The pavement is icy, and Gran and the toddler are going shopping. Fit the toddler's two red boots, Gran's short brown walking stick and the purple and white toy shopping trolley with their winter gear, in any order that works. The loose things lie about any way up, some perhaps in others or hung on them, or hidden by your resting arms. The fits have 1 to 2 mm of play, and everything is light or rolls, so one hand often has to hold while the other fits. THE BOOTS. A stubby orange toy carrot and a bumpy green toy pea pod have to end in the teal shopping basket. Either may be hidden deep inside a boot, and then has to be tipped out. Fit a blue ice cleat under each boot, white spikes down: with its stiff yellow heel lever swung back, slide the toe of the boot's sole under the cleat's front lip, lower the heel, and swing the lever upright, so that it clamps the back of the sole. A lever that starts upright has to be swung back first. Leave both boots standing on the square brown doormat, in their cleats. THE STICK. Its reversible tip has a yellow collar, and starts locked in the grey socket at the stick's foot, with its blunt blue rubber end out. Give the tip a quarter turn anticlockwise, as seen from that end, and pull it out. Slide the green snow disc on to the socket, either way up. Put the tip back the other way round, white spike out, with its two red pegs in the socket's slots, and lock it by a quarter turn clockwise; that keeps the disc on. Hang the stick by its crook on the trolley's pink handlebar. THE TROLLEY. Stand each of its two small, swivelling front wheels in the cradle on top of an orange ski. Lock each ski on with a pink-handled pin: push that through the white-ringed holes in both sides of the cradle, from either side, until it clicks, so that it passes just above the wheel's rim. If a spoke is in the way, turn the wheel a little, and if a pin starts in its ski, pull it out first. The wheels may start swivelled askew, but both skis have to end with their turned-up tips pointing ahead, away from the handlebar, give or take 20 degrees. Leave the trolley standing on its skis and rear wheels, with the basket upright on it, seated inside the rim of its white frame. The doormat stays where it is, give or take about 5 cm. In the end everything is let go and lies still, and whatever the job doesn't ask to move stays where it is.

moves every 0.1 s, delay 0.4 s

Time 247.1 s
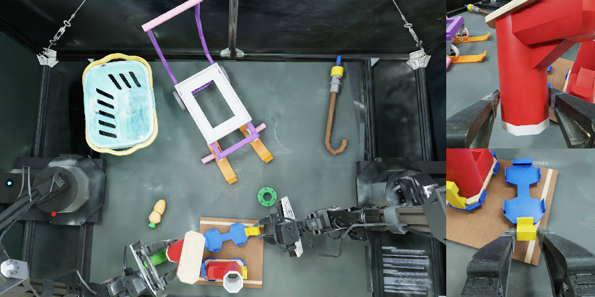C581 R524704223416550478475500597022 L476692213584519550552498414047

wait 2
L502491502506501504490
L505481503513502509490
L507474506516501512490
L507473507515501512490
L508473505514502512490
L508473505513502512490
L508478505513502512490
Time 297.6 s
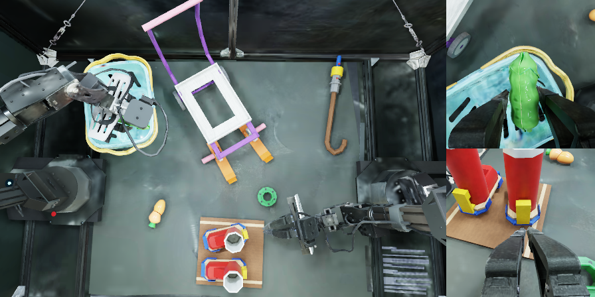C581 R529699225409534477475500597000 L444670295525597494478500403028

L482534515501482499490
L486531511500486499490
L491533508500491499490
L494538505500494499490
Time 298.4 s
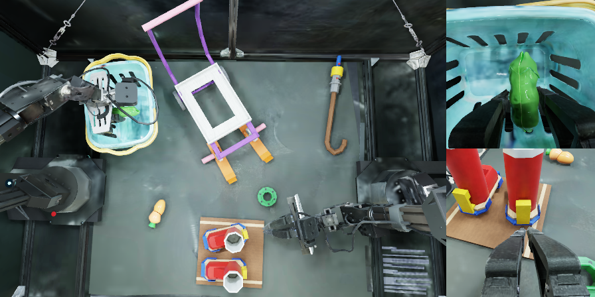C581 R529699225409534477475500597000 L432691303527596505516500401028

L499519503
L500516504
L499516503
L499516503
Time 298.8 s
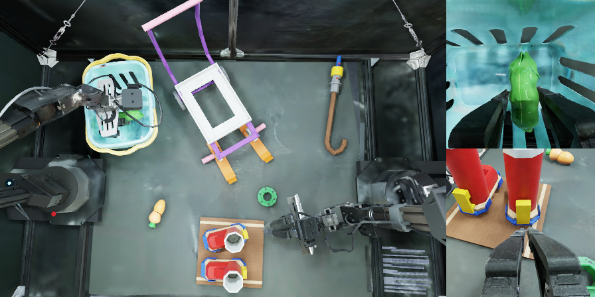C581 R529699225409534477475500597000 L432701304527596505517500402028

L499514502
L499511502
L499510502
L499510502
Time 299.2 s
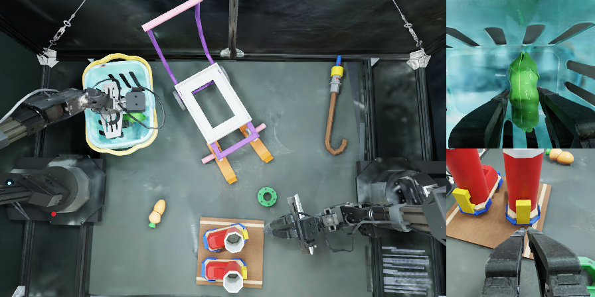C581 R529699225409534477475500597000 L432706304527596505517500402028

L499510502
L499509502
L499506502
L499504502
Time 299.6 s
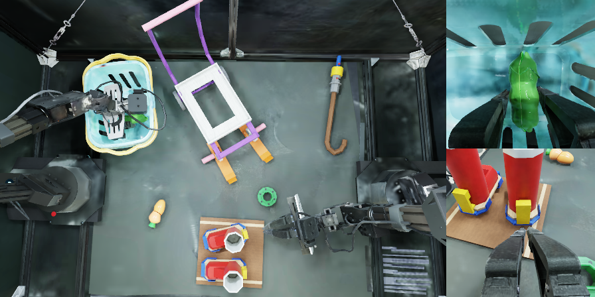C581 R529699225409534477475500597000 L432710304527596505518500402028

L498503502
L499501502
L499501502
L498501502
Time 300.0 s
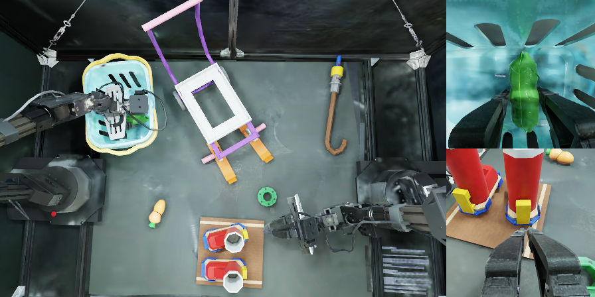C581 R529699225409534477475500597000 L432711304527596505518500402028

L498501502
L499501502
hold
hold
hold
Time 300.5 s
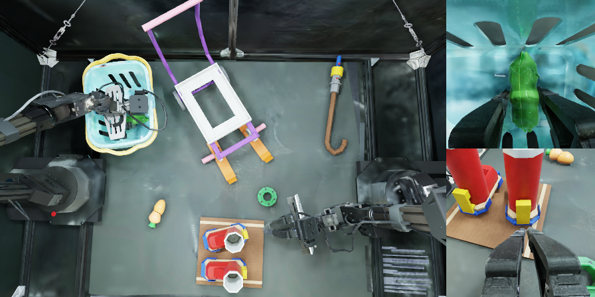C581 R529699225409534477475500597000 L432712304527596505518500402028

hold
L501499500500501500514
L500500500500501500512
L501499501501500499509
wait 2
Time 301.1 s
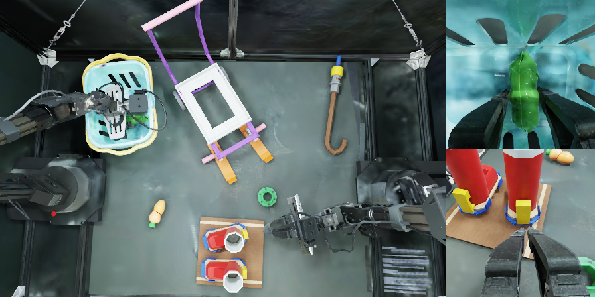C581 R529699225409534477475500597000 L431712304527596505518500402029

hold
L499481499
L499461500
L501448501
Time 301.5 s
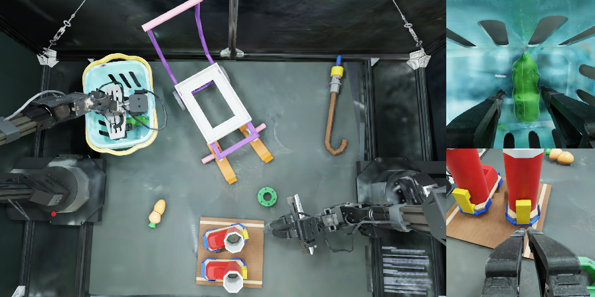C581 R529699225409534477475500597000 L432712304527596506518500402039

L501444503
L506443499499499500500
L511442496497497500500
L521450484493493501500
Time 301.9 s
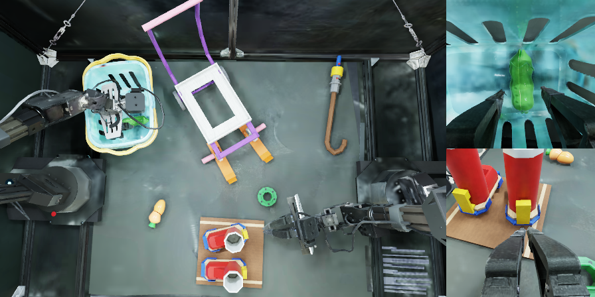C581 R529699225409534477475500597000 L431702303527596505518500402039

L530458473489491502500
L531468468489490503500
L528475468490490504500
L524481474492492503500
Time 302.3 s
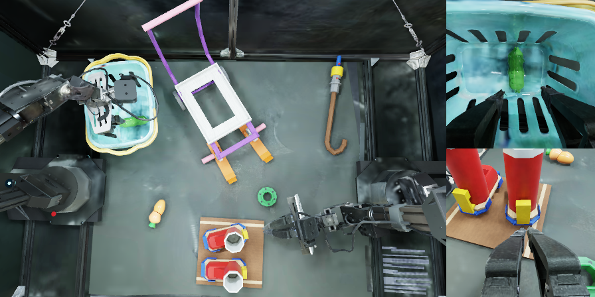C581 R529699225409534477475500597000 L433684301526597502525495403039

L522485473492492504506
L522488469491491506506
L519491472493493505500
L519496470493493506500
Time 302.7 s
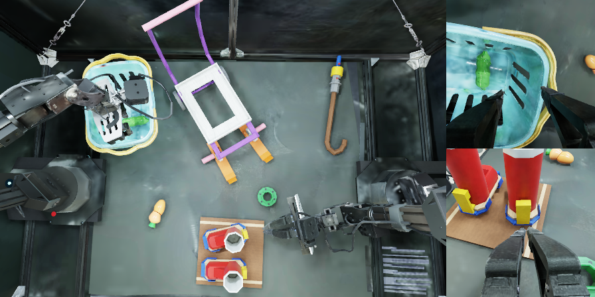C581 R529699225409534477475500597000 L442675289522597491539483409039

L518501467493490508500
L516502470494492507500
L515506470495493507500
L514511469495492508500
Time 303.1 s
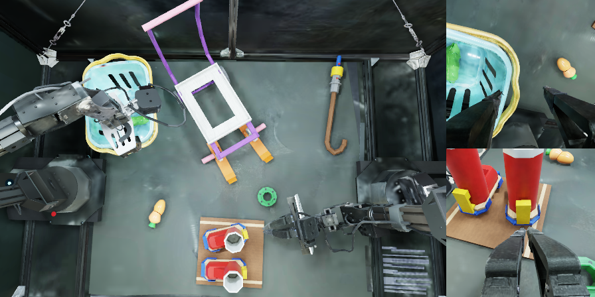C581 R529699225409534477475500597000 L448673279516597483551478417044

L513514469495492508500
L511518468497493508505
L506524467497492510505
L504527466497492510500
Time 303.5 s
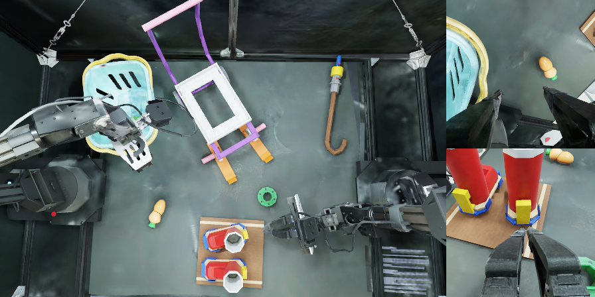C581 R529699225409534477475500597000 L452675268508597477564478426044

L502518476498496507500
L499519478499496507500
L497523475500493509500
L496527471500493510500
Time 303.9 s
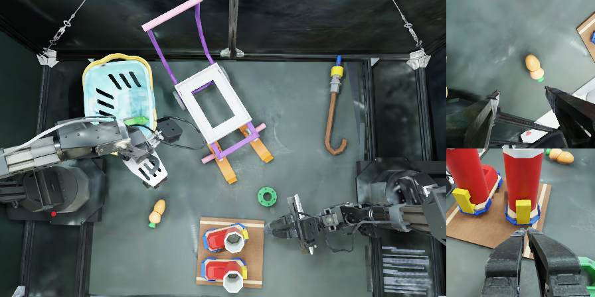C581 R529699225409534477475500597000 L455682257500596474574483435049

L497520476500496507500
L495517481500496506500
L494516483500496506500
L493515484501496506500
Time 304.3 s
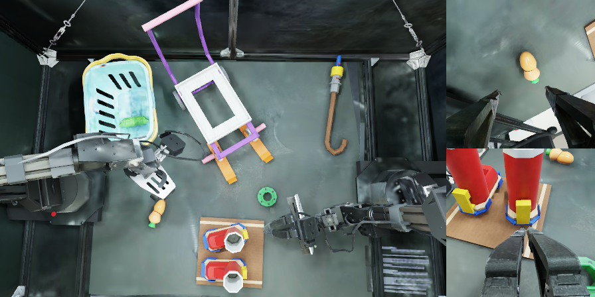C581 R529699225409534477475500597000 L455689249492596473580490441049

L494513485501497505500
L495510488501498504500
L495509490500499503500
L495508492500499503500
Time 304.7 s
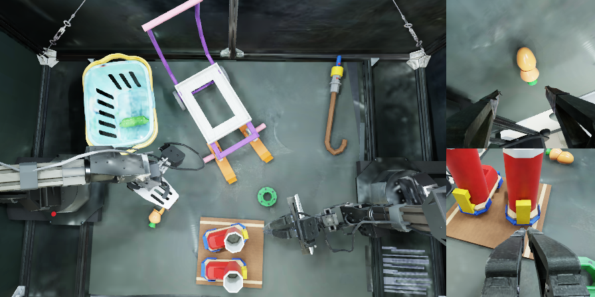C581 R529699225409534477475500597000 L453695243488595472584495446049

L496508492501499503500
L496507492501499503500
L496507492501499503500
L496505494
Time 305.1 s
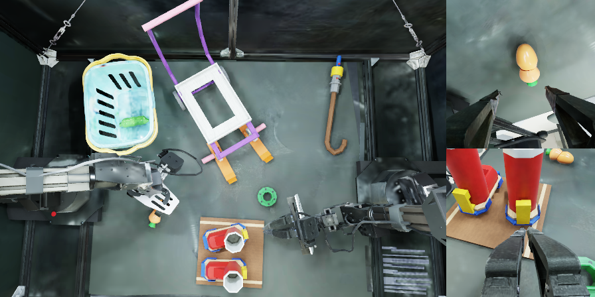C581 R529699225409534477475500597000 L452697240485595472586498448049

L497503496
L497502497
L497502498
L498501498
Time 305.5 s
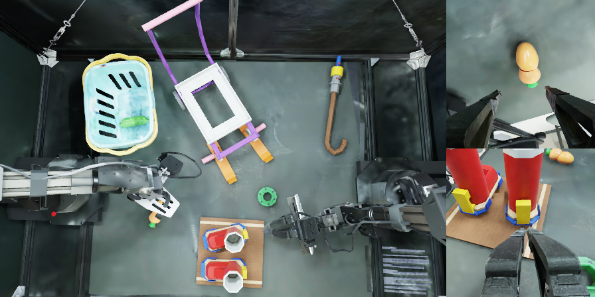C581 R529699225409534477475500597000 L452699238484595473587501450049

L498501498
L498501498
L498501499
hold
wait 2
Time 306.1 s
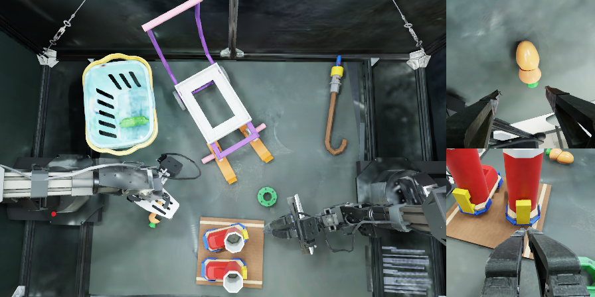C581 R529699225409534477475500597000 L451699237483595473587501450049

L505504500500493500500
L509508500499487501500
L508514499499488500500
L506518499500490500500
L503513500500494500500
L501512498
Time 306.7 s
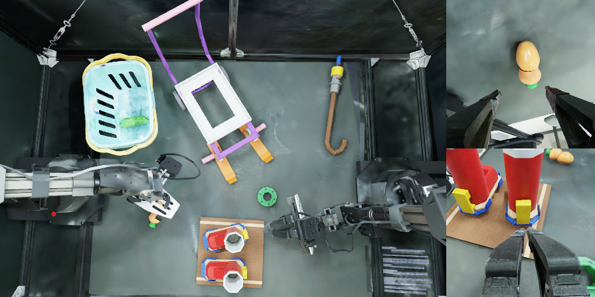C581 R529699225409534477475500597000 L452700237483595472589502454049

L500512497
L499512497
L499507498
L499506498
